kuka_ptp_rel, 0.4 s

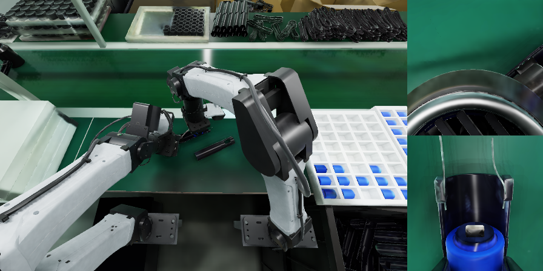R joints 38 124 97 -65 0 101, 320 47 52, -3 -2 -100, -90 -44 3, 29. L joints -11 68 31 -24 -1 0, 266 153 65, 48 -8 -87, -18 -98 -1, 74. Camera 26 9 574, 46 2 -89, 2 -100 -2

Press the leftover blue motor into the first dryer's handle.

R: PTP_REL {A1 0.06, A2 -2.96, A3 1.87, A4 -0.72, A5 0.10, A6 0.08}
R: GRIP(60.2)
L: PTP_REL {A1 0.02, A2 -0.06, A3 0.04, A4 0.03, A5 0.03, A6 -0.18}
L: GRIP(32.8)
